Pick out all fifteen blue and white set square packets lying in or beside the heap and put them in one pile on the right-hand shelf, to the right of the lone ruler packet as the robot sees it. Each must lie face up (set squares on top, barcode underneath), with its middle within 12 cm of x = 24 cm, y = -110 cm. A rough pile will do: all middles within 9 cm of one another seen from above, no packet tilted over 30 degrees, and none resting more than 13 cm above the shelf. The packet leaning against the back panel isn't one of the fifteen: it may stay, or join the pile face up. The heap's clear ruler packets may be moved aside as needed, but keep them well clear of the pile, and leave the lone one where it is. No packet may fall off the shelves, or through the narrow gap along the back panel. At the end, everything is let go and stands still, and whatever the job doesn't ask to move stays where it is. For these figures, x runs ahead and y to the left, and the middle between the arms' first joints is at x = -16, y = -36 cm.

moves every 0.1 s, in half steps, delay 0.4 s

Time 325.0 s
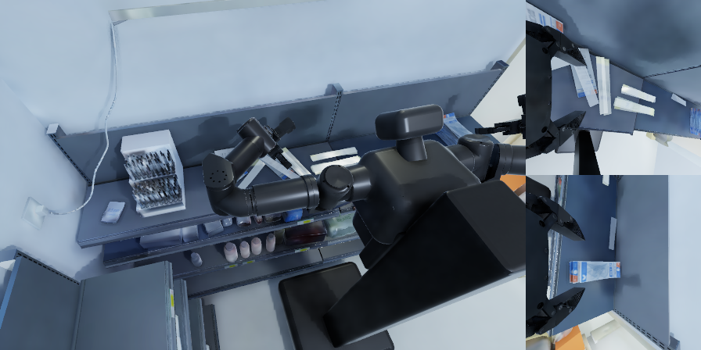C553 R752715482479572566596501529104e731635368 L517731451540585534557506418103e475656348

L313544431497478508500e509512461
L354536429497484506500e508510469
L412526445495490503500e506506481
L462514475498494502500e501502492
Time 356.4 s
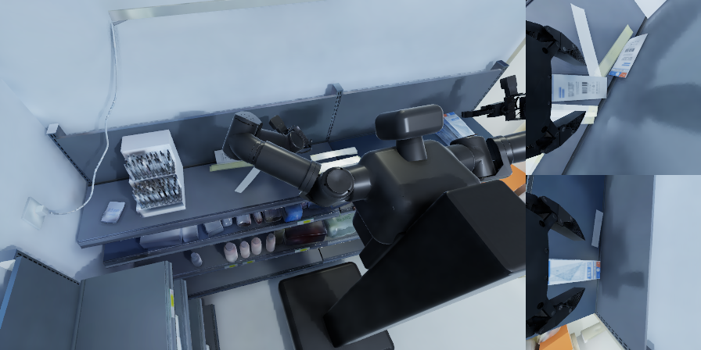C553 R745711505480570568595497531104e730625390 L514748466464585538572499569103e485646394

hold
hold
hold
hold
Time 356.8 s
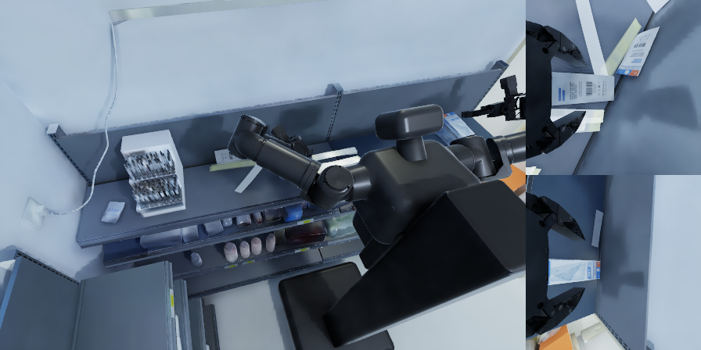C553 R745711505480570568595497531104e730625390 L516756463463585537573502568103e487650399

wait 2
L498502500500500500483
L498504500500500500483
L500506500498500500486
L500504500500500500493
L502502502
L502504500
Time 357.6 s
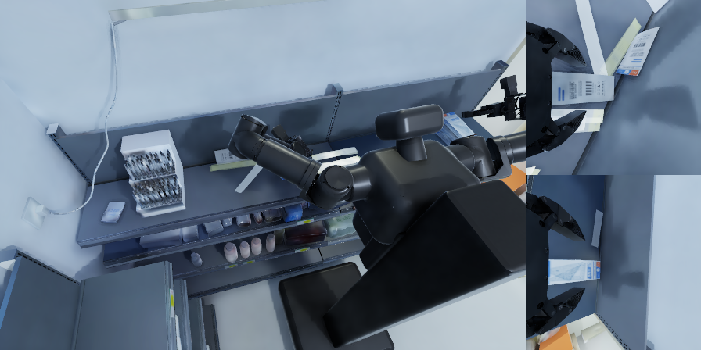C553 R745711505480570568595497531104e730625390 L515756464463585537573502568092e488651399

L502506498
L502504500
L500504500
L500504500
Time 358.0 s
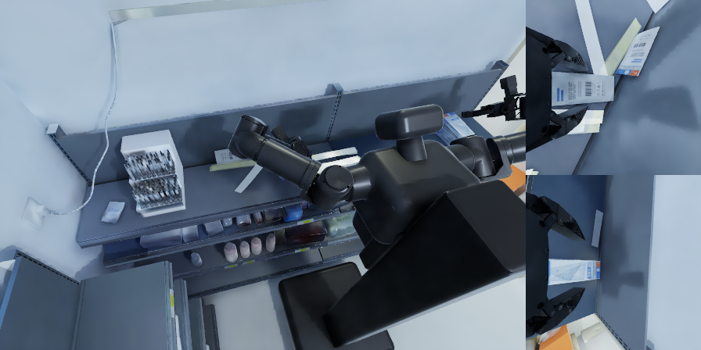C553 R745711505480570568595497531104e730625390 L515757464463585537573502569086e488651400

L500506500
L502504500
L502504500
L500504500
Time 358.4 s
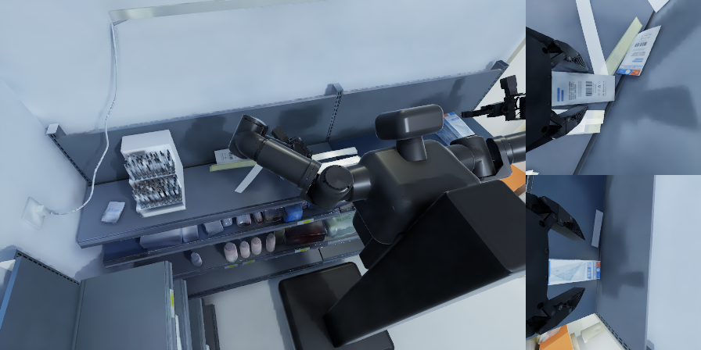C553 R745711505480570568595497531104e730625390 L515758464463585537573502569086e488651400

L500506500
L500504500
L500506498
L500508498
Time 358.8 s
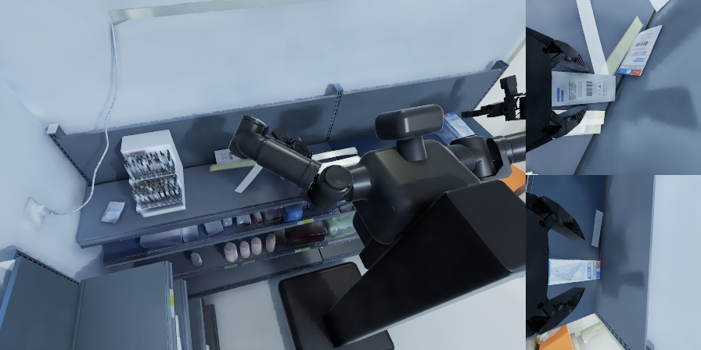C553 R745711505480570568595497531104e730625390 L516758464463585537573502569086e488652400

L500500500
L500500500
hold
hold
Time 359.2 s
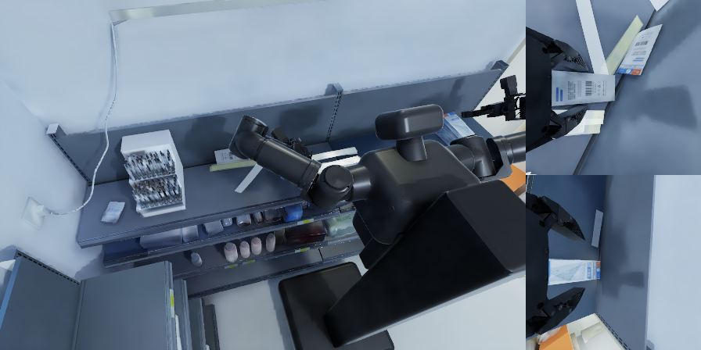C553 R745711505480570568595497531104e730625390 L515759465463585538573501569086e488652400

L500500500
L500498500
L500496500502500500492
L500496498502500500492
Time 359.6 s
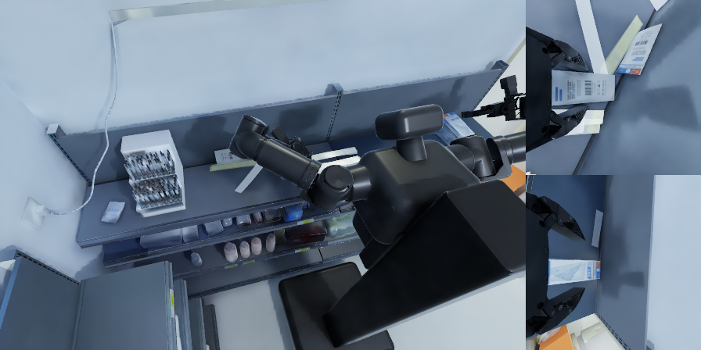C553 R745711505480570568595497531104e730625390 L515759465463585537573502569086e488652400

L501496496500500500478
L501498496500500500481
L499500496500498500486
L498500498500498500487
L498492498498500500487
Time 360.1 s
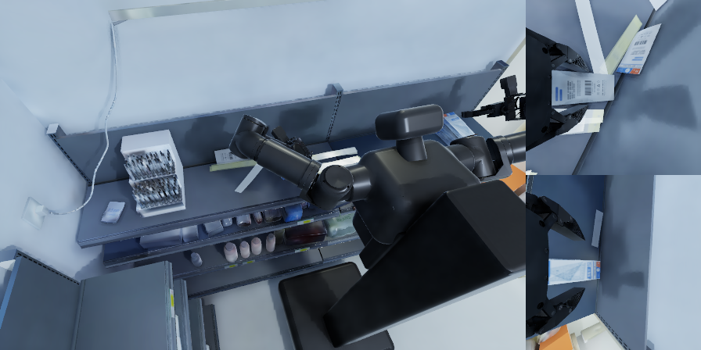C553 R745711505480570568595497531104e730625390 L516758465463585538573501568076e488652400

L500482498
L500460500
L500446500
L505432485
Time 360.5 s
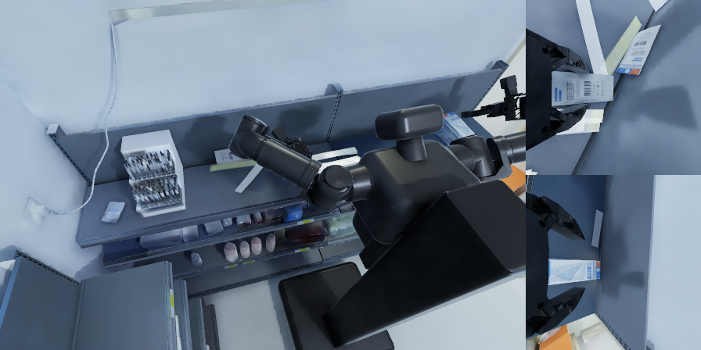C553 R745711505480570568595497531104e730625390 L516757464463585537573502568076e488650399

L510422469
L512422457
L513422453
L507452473
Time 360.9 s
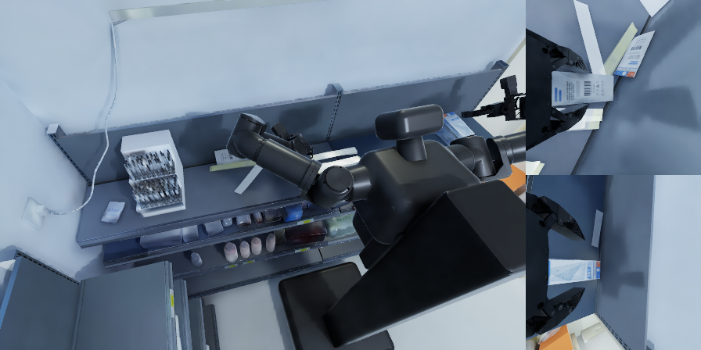C553 R745711505480570568595497531104e730625390 L516747461463585536573503568076e485646394

L503480494e499484492
L498496502e504490503
L502496502
L502496502
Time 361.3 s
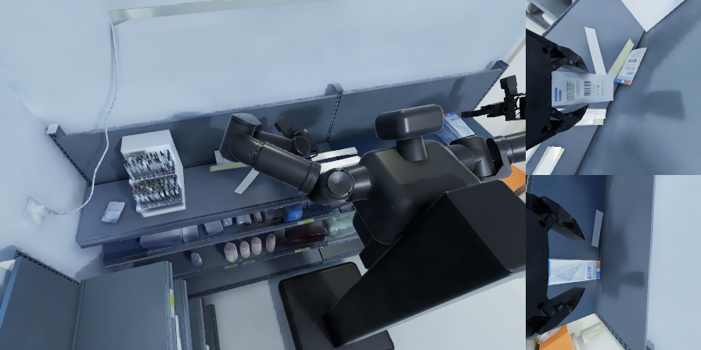C553 R745711505480570568595497531104e730625390 L518736454463585537573502568076e483641389

hold
hold
hold
hold
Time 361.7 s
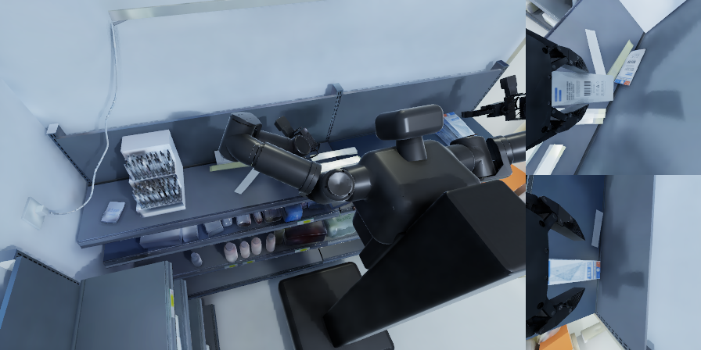C553 R745711505480570568595497531104e730625390 L518735454463585537573502568076e482641387

hold
L517504507505504495490e498508498
L559508521515516482490e492528490
L613508529526530466490e482554476
L650496525537540454490e477572461
L662470515542542447490e477578447
L651444499544538449490e479574439
L622426488542532457490e484562440
L589434478531524465490e489546447
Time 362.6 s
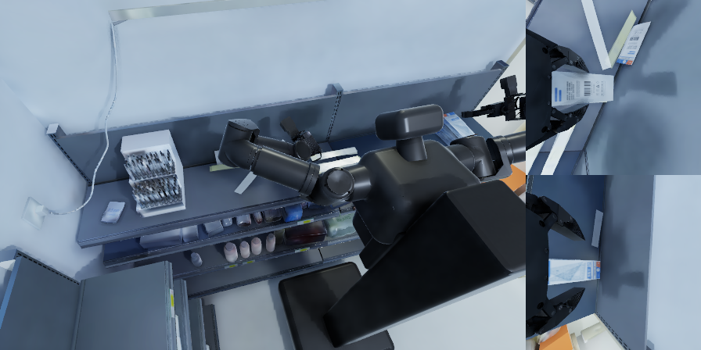C553 R745711505480570568595497531104e730625390 L540733462491579560583472549076e480648384

L548458482518512479490e494528464
L514486490507504493490e497514483
L501502494
hold
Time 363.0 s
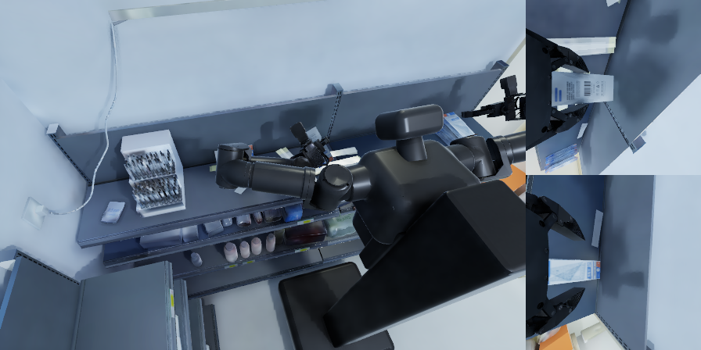C553 R745711505480570568595497531104e730625390 L567718462531553579576436513076e477659375

hold
hold
hold
hold
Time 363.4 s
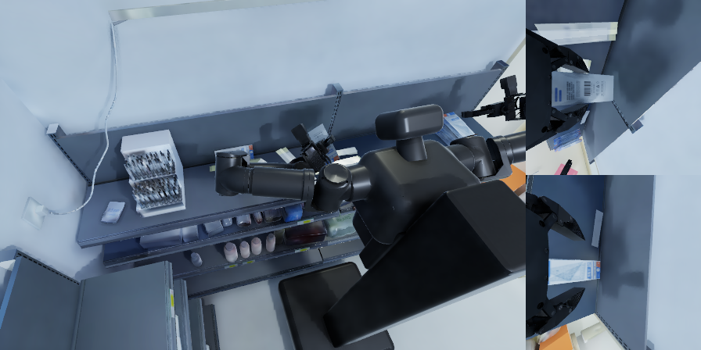C553 R745711505480570568595497531104e730625390 L569715461534549580574434509076e476662371

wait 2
L505500505500502498490e501502504
L518500513505506497490e503508515
L533502528511512494490e509516528
L556504537518520491490e513526541
L574504540521526487490e520538548
L591500539523530484490e525550553
L599496536524530478490e533562553
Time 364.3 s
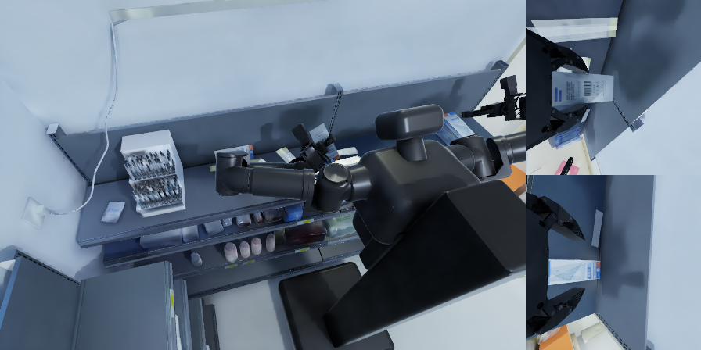C553 R745711505480570568595497531104e730625390 L572715463539545580573431503076e477664374

L602492529525530474490e540572550
L602490521524528470490e547580543
L595486515524524468490e551584534
L581484511522520467490e555586522
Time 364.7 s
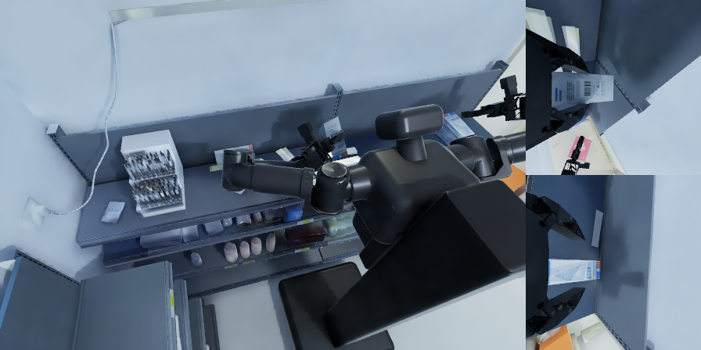C553 R745711505480570568595497531104e730625390 L589713471560524576562425476076e482672382

L566486506518518469490e555580512
L550488505516514470490e550572503
L535492506511508475490e545560500
L524496504508504481490e535546496
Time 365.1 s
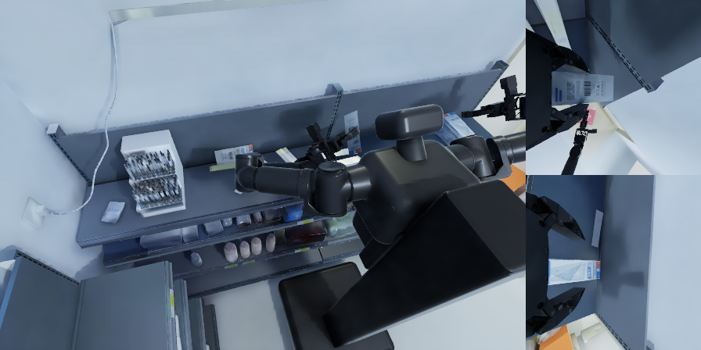C553 R745711505480570568595497531104e730625390 L608708475575495566538421451076e491687389

L514496503504502489490e523528496
L506502501e511512498
hold
hold
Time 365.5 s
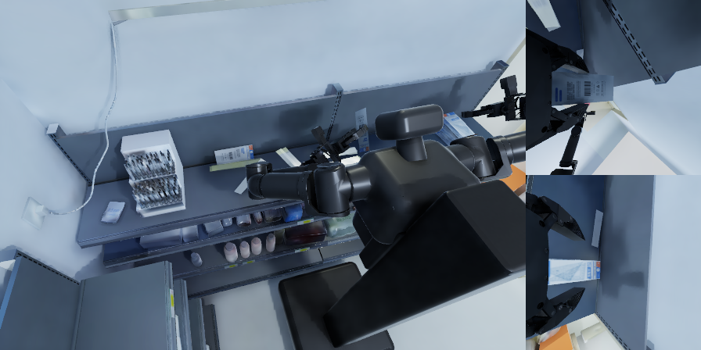C553 R745711505480570568595497531104e730625390 L615705475578476558520422441076e498698390

hold
hold
hold
hold
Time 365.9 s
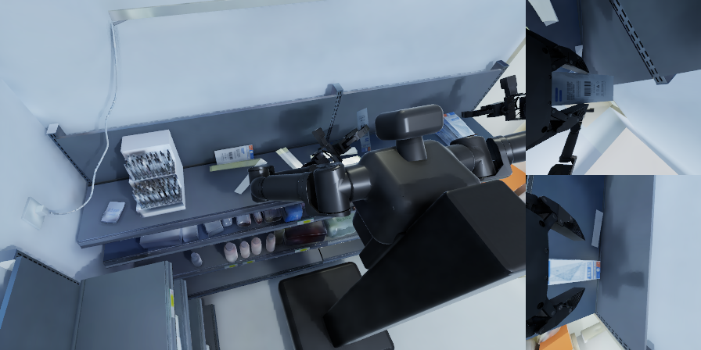C553 R745711505480570568595497531104e730625390 L616705475577474558518421441076e500700390

hold
R469510490498496510500e501502496
R391530462497486536500e505508485
R300538425498476567500e510518469
R255522396499472585500e511526459
R259482393502474590500e511530459
R309456410506482580500e508528465
R384458442505492552500e504518476
R454482473500498520500e502508490
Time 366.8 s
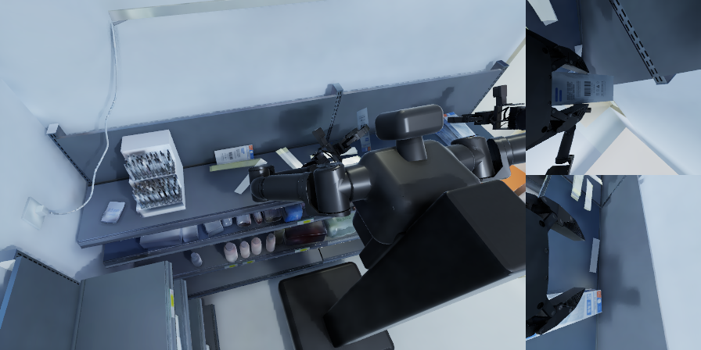C553 R710715493444555562583535544104e731628386 L616705475577474558518421441076e501701390

R489494494
hold
hold
hold
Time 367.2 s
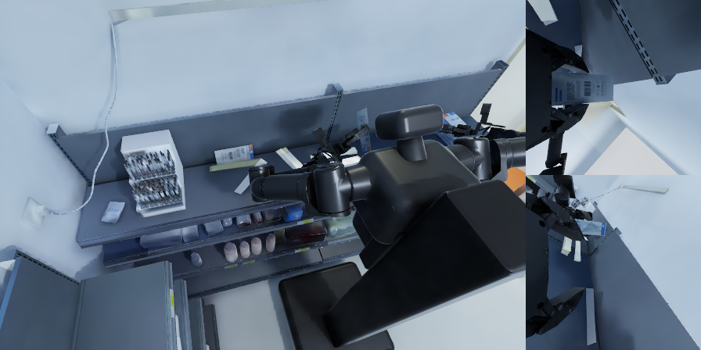C553 R684708480423527558560561551104e732632381 L616705475577474558518421441076e501701390

R488502500501498504500e503508509
R461506501501494514500e508526524
R423514500503488529500e512548547
R392518499505484540500e512570569
R374524489504482547500e507588583
R364526479501482551500e496602589
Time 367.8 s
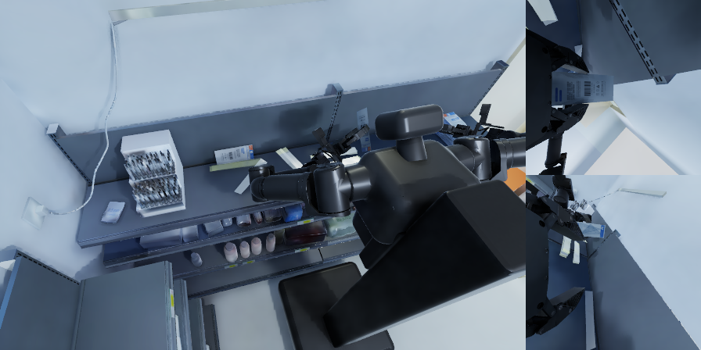C553 R681708480421523557557564552104e733635384 L616705475577474558518421441076e501701390

R359526468499484551500e484608591
R364522457499486549500e470610588
R372522446496486546500e459608578
R384520442495486540500e453598569
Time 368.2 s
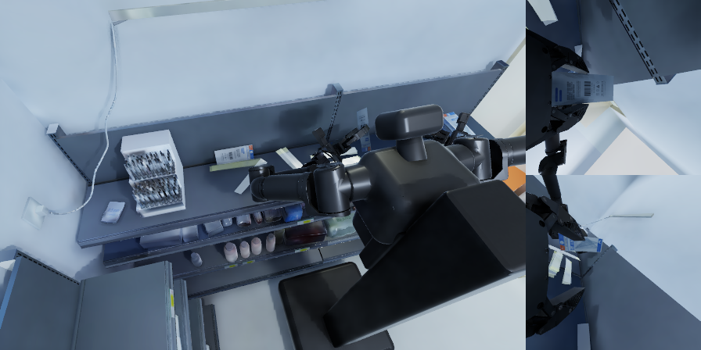C553 R653711479412489547523576561104e733653399 L616705475577474558518421441076e501701390

R404512448498488532500e451582556
R428508458498492522500e458562539
R456508472498496512500e474536522
R482504487e488516508
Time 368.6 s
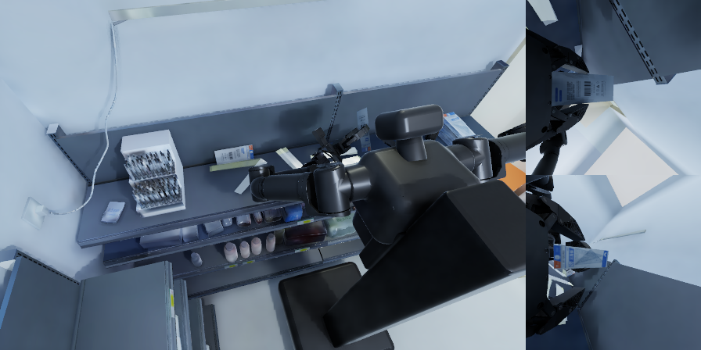C553 R629714469416463539493579561104e726672413 L616705475577474558518421441076e501701390

R495502495
hold
hold
hold
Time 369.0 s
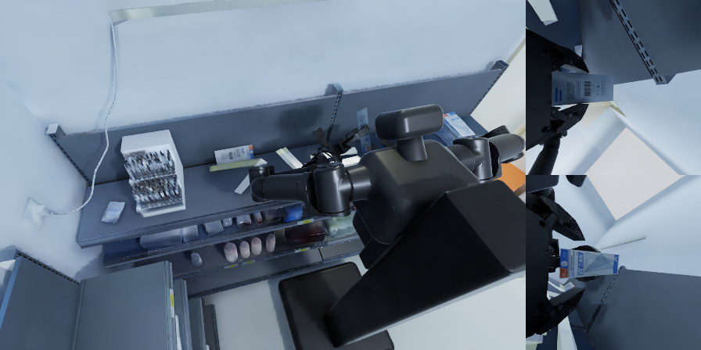C553 R621715464418457538486579560104e721680419 L616705475577474558518421441076e501701390

R488498498
R476496498
R472496497
R472496497
R470496497
R470496497
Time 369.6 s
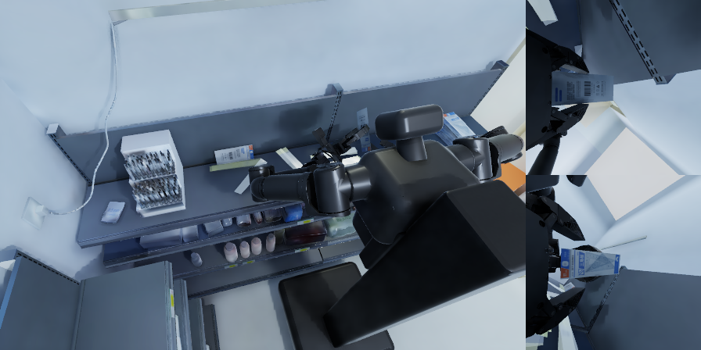C553 R619714464418457538486579560104e720681420 L616705475577474558518421441076e501701390

R480498498500498500460
R490498498500498500460
R496500499500500500464
R498502500500500500480
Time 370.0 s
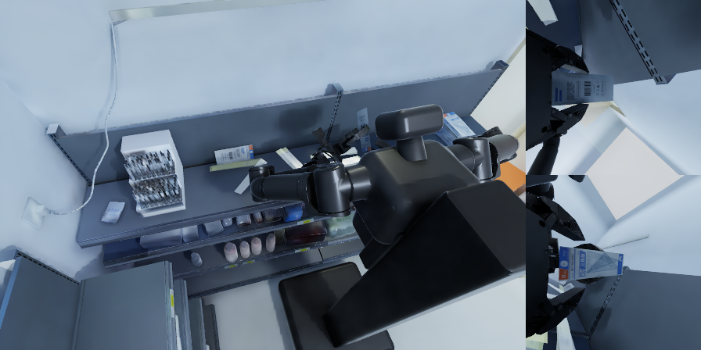C553 R614714464418457538486579560104e719683421 L616705475577474558518421441076e501701390

R498500498500500500488
R498500498500500500488
R498500498500500500488
hold
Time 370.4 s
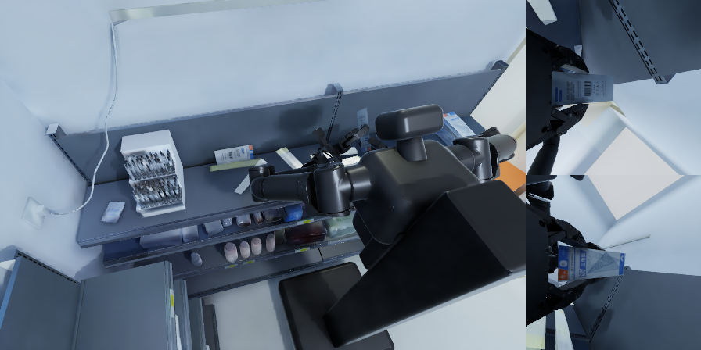C553 R613713464418457537486579560076e718684422 L616705475577474558518421441076e501701390

L500500500500500500528
L498498500500500500528
L496496499500500500523
L496496499500500500510
R517482505 L474478495
R535464510 L453460491
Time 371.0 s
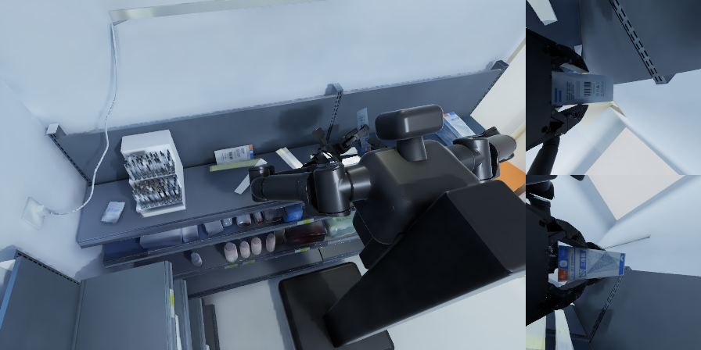C553 R612713463418457537485579560076e718683422 L616705475577474558518421441093e500700390

R550448515 L431444489
R554438516 L423438486
R534458512 L449460491
R513482506 L478484498
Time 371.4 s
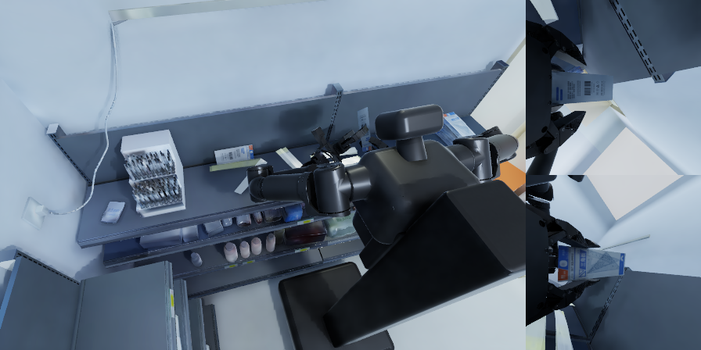C553 R615711464418457537486579559076e720680420 L612702474577474558518421442103e497697387

R502494502 L498496500
R502496502
hold
hold
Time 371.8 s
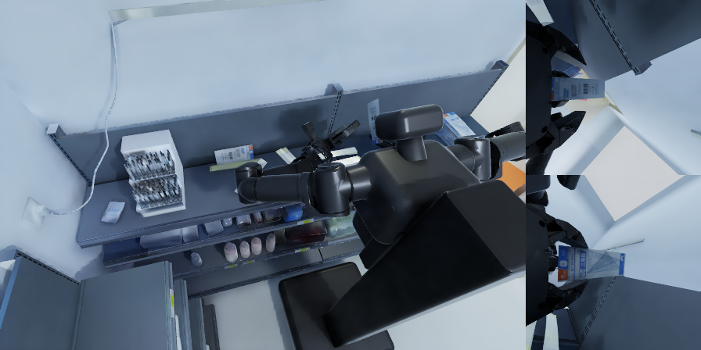C553 R622703466418457538486579560076e726672416 L603694472577474558518421441103e490691382

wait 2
R504502503500500498490e503496496
R516510511504498487490e510482488
R536524525509498471490e521464473
R563538544512502455490e528448460
R594554554515506442490e530434447
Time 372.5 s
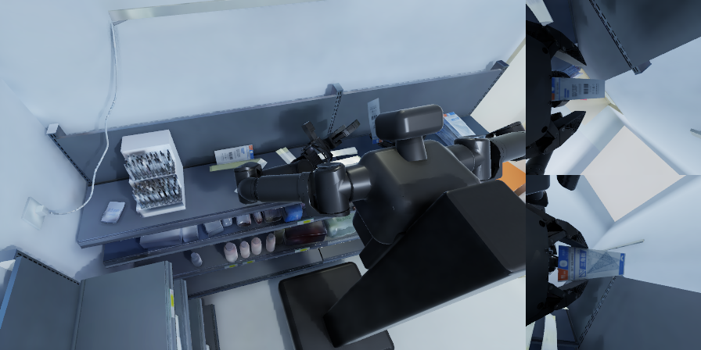C553 R622702466418457537485579560076e727671414 L603694472577474558518421441103e489691382

R631568562513510429490e530424434
R674576570511516417490e524418423
R724572575509524408490e517414416
R774558568505534405490e508416410
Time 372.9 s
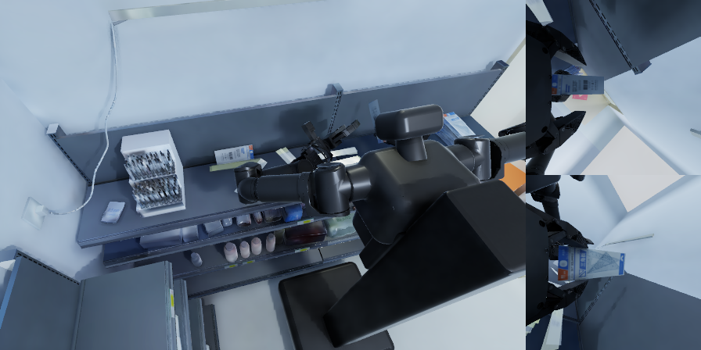C553 R632710472408479534507575566076e731662407 L603694472577474558518421441103e489691382

R812534551501540405490e498420408
R828502527500544409490e491428413
R819468503499544418490e486440422
R780450480498542433490e484452434
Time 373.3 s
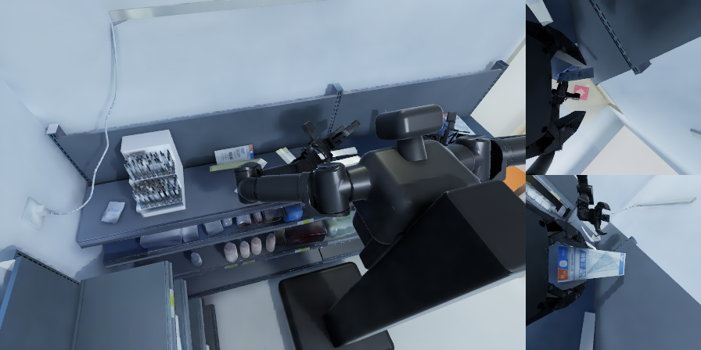C553 R683728485424543549565546561076e734644390 L603694472577474558518421441103e489691382

R718442473499534449490e485464448
R633458475499520469490e489480470
R552480491500508488490e496492487
R513496498
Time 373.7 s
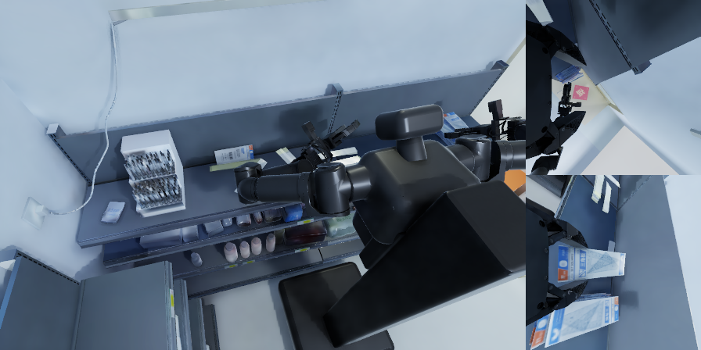C553 R737724485468572562592507539076e732634377 L603694472577474558518421441103e489691382

R504500501
R504500501
R504500501
R504500501
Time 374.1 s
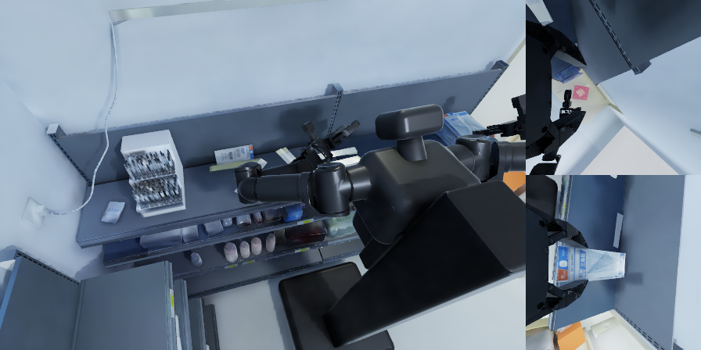C553 R753719482483575564595495531076e731630372 L603694472577474558518421441103e489691382

R504500501
hold
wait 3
R503506509
R503512515
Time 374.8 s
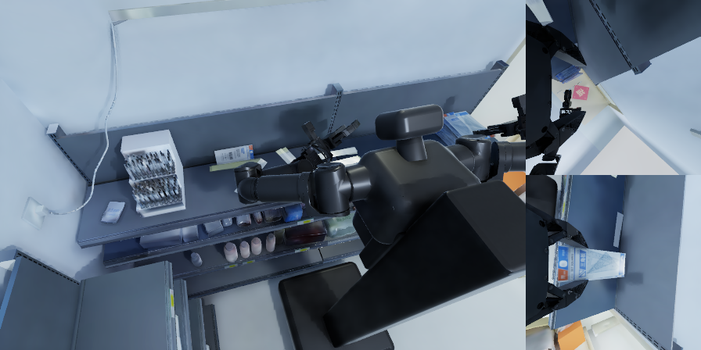C553 R754719482484575564595494531076e731631373 L603694472577474558518421441103e489691382

R504520525
R506526532
R508532536
R508532534
R505528527
R503524519
